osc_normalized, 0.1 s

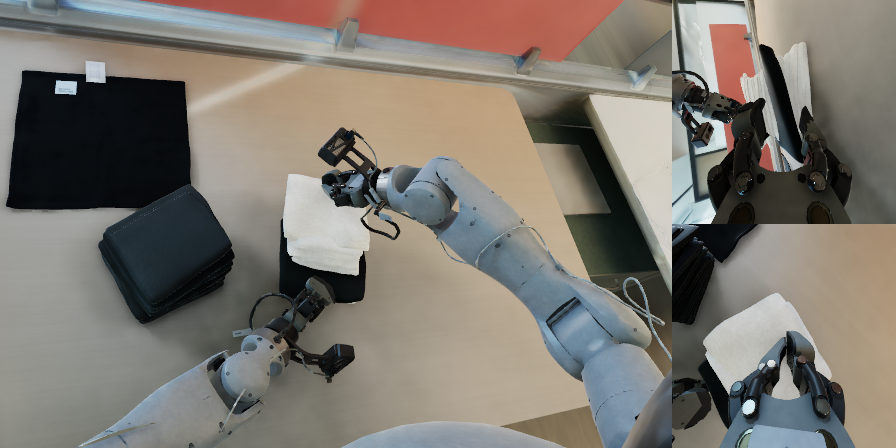R 577 -134 120, 45 45 -77, 71 -71 0, 0. L 382 -105 51, 62 -74 -27, -19 20 -96, 43. Camera 145 205 870, 39 -38 -84, -18 -92 34

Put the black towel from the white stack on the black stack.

[0.000, 0.000, 0.000, 0.000, 0.000, 0.000, 1.00, 0.013, -0.009, -0.004, 0.000, 0.000, 0.000, 0.28]
